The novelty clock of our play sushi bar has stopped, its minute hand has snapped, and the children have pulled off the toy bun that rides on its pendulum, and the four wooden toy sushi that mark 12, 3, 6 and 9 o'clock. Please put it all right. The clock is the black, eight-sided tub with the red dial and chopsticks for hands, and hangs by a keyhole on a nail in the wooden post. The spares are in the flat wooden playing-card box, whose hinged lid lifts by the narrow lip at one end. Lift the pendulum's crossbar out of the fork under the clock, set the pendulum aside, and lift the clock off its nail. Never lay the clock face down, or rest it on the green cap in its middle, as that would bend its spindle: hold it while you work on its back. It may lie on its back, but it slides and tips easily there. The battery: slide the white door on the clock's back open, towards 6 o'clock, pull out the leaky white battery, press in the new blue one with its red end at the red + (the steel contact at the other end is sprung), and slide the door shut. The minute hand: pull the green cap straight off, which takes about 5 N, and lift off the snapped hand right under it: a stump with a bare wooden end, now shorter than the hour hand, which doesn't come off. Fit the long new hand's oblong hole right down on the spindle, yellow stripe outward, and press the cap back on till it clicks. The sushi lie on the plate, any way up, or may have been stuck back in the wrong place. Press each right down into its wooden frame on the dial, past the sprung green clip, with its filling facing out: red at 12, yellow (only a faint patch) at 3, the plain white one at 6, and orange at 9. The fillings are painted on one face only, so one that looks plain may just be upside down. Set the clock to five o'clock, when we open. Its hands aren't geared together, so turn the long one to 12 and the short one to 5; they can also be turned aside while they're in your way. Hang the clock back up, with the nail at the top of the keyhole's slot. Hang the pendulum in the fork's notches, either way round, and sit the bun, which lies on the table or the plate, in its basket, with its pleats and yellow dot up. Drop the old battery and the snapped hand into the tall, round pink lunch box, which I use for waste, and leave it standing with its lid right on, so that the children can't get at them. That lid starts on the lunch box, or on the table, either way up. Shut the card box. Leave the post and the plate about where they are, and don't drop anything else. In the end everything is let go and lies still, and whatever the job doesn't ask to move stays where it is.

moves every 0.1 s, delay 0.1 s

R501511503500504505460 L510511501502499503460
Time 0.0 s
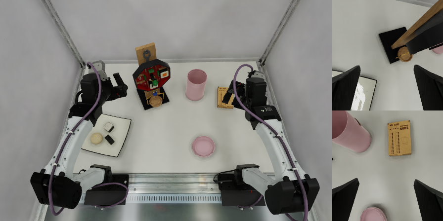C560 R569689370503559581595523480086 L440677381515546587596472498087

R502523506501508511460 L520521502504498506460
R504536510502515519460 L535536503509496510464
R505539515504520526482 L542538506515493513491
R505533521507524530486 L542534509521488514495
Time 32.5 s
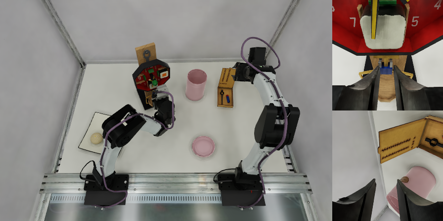C560 R580697414508575565490566425031 L479712397464501593593502536020

L502501495
L505501490
L507501485
L507501482
L506501481
L504500481
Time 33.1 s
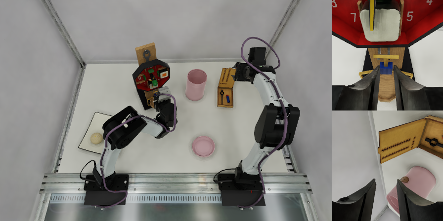C560 R580697414508575565490566425031 L482711392464501593593502536020

L503502476
L502503471499501501490
L486501467499505501490
L469497465500509501490
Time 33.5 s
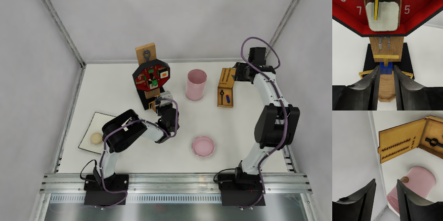C560 R580697414508575565490566425031 L483711385466501594594502534020

L448492481501511499490
L440488498502514498490
L438488519502515498490
L441492530501517499490
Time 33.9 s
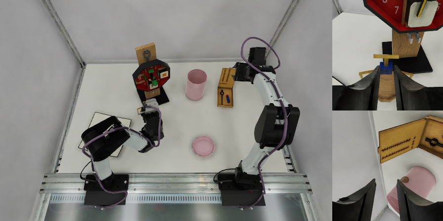C560 R580697414508575565490566425031 L466708378472501596596503528020

L451496537500519500490
L459501541499521501490
L465507545497522502490
L468511548496522502490
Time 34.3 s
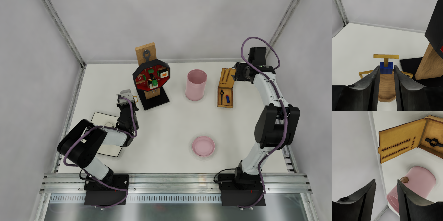C560 R580697414508575565490566425031 L440702390479498598598500521020

L472513553496522501490
L476511560497521500490
L482519565497519499490
L485527565497517499490
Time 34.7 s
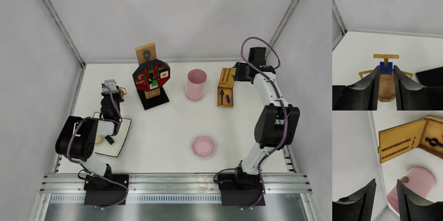C560 R580697414508575565490566425031 L426703406489499599599501511020

L496539547497514499490
L503546529498511499490
L508535512499508498490
L507516508503506498490
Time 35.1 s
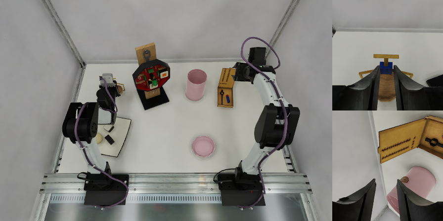C560 R580697414508575565490566425031 L424716416498507600600502502020

L504499507505504498490
L503495507506503498490
L502498506504502498490
L501499506504502498490
